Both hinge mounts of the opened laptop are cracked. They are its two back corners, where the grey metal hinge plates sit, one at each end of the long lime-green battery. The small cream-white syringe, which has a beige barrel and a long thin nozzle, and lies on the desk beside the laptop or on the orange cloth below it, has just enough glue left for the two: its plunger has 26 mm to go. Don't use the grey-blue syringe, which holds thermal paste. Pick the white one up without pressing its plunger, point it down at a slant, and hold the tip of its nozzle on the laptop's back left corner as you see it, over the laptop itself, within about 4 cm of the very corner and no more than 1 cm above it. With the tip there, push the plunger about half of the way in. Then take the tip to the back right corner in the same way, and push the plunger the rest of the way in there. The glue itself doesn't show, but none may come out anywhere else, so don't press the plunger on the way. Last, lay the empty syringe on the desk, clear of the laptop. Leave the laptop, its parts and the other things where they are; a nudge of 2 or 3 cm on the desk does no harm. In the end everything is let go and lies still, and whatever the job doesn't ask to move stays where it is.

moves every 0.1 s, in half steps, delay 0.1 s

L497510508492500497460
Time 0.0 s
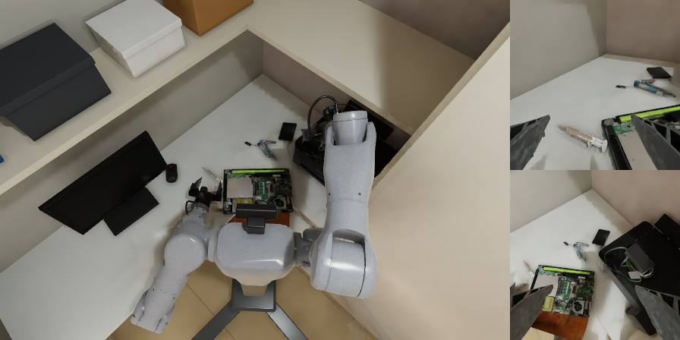C562 R553694386492582556599500514082e544646273 L454792391515530594598504483082e420759257

L496518518485500494460
L493522529477496491468
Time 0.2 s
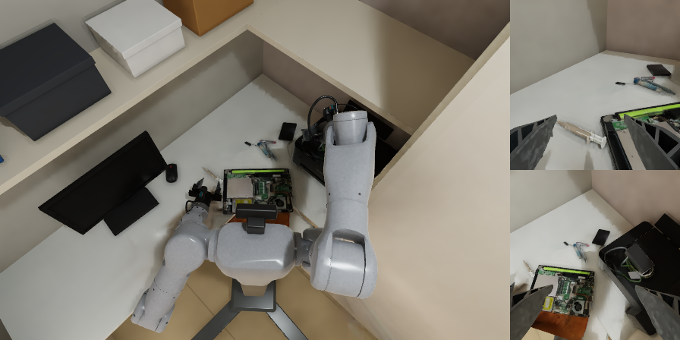C562 R553694386492582556599500514082e544646273 L454794392516536592598500483049e420761259

L490528537469494489487
L485528545465490486495
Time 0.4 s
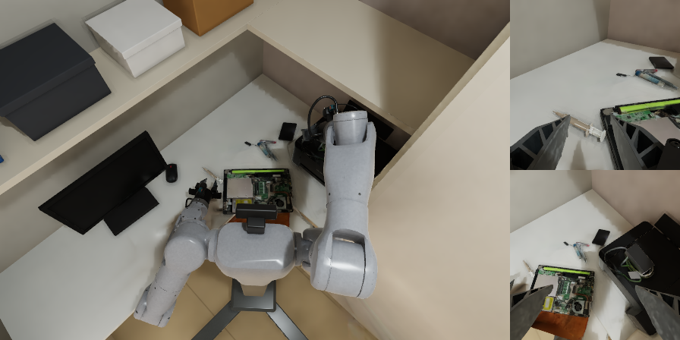C562 R553694386492582556599500514082e544646273 L453799395516547587599494485037e421765264

L482528550461486488500
L487520547463482490500
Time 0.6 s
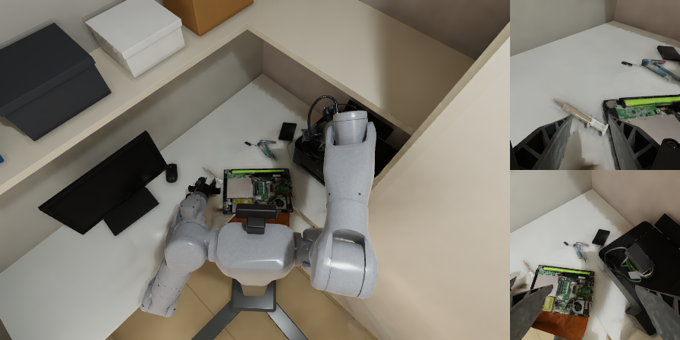C562 R553694386492582556599500514082e544646273 L451804398515560578599488491036e424772272

L491512545467480490500
L496506534475482491500e501524583
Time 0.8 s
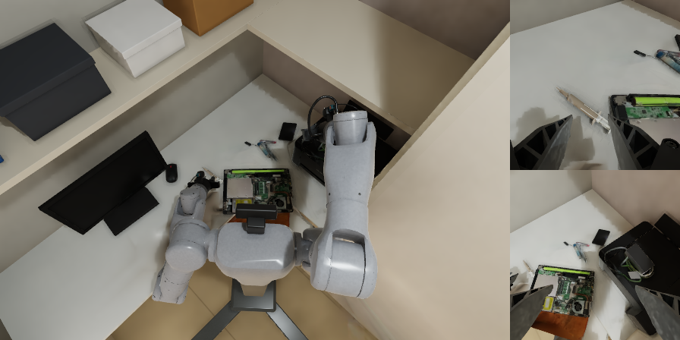C562 R553694386492582556599500514082e544646273 L450806402511570570599484501036e428777281

L497502526482486496500
L494506517482486500500
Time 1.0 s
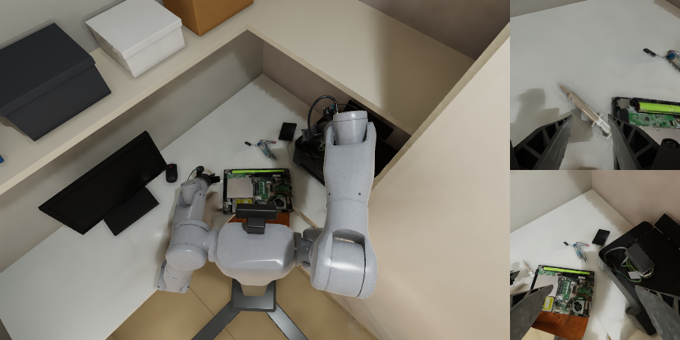C562 R553694386492582556599500514082e544646273 L449807404508575565598482508036e428779289

L496508518480484498500
L498506518480482498500e505506565
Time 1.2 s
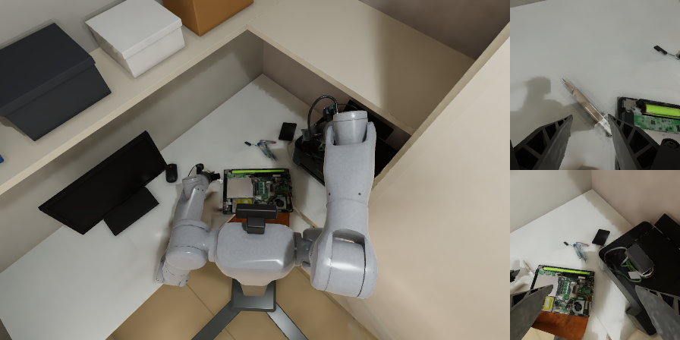C562 R553694386492582556599500514082e544646273 L449808405505580560597482516036e427779295

L496504518478480500500e519508568
L498504516480478500500
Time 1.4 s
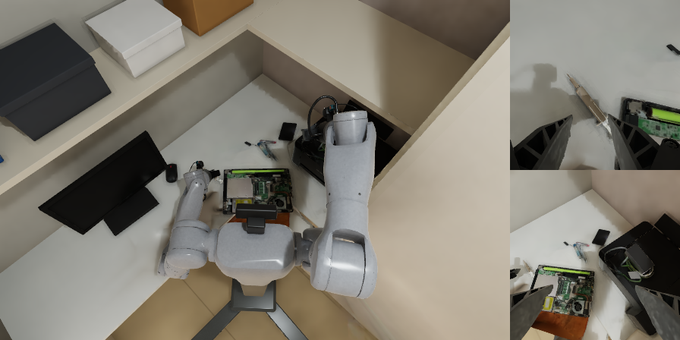C562 R553694386492582556599500514082e544646273 L448809406501585552596484525036e429780301

L502502516482476500500
L507502511484480500500e401446576
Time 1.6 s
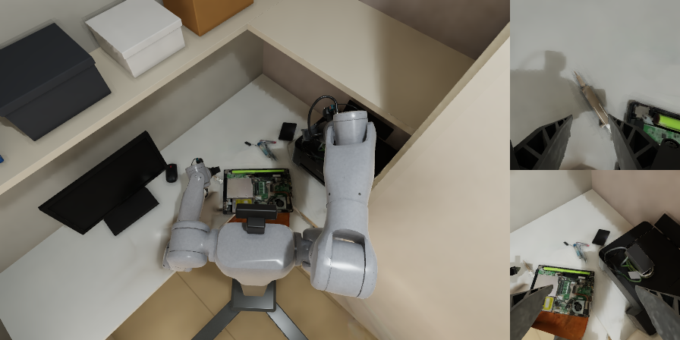C562 R553694386492582556599500514082e544646273 L448810407497589546592485535036e427779308

L497498512487484505500e358410581
L477500508485482510500
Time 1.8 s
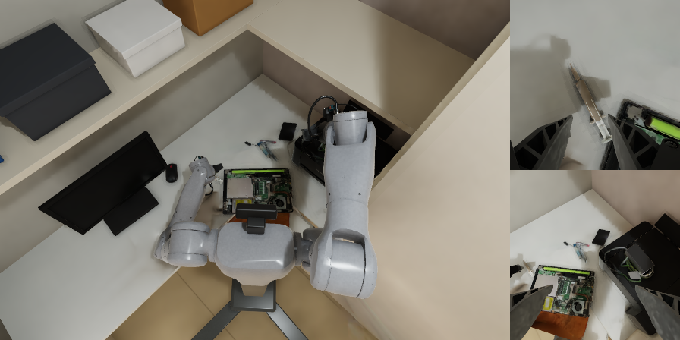C562 R553694386492582556599500514082e544646273 L449810408495591540590486542036e417772316

L485500508483478508500
L485500510485476510500e445392597
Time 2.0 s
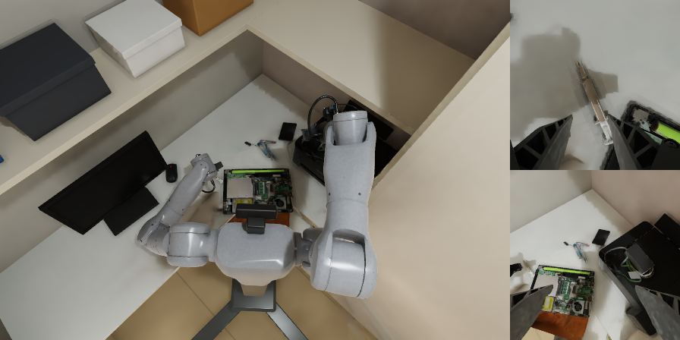C562 R553694386492582556599500514082e544646273 L450811407491594533586490551036e408761325

L485500512487474513500
L490502515491474511500
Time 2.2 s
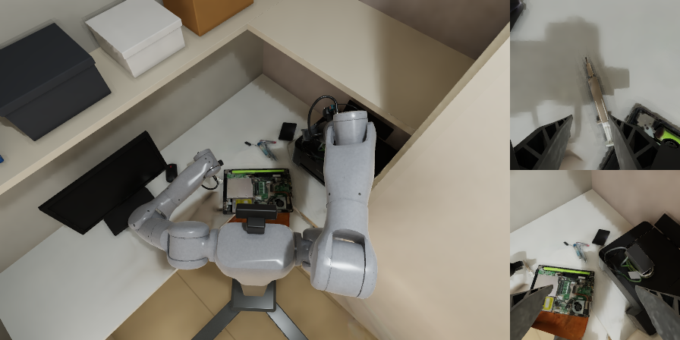C562 R553694386492582556599500514082e544646273 L449812408485595526580496560036e404752334

L496506514491472509500
L502518514497474508500e518460554
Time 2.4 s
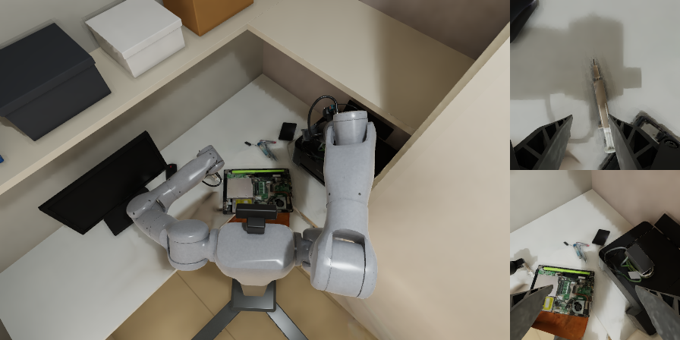C562 R553694386492582556599500514082e544646273 L448813408480596520573501568036e405747340

L504526519503476508500
L508532515506484505500
